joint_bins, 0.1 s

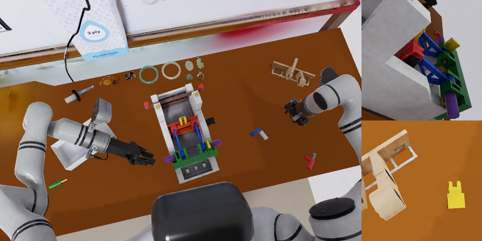R joints 13 78 -100 -90 50 87 81, 286 -423 45, 9 -12 -99, -92 -39 -4, 36. L joints -43 -96 105 41 75 102 -121, 240 76 131, -42 -76 -50, -70 -8 71, 24. Camera 118 7 975, 25 -6 -97, -22 -97 0

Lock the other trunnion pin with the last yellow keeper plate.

128 129 124 128 119 127 131 145 128 128 128 128 128 128 128 97
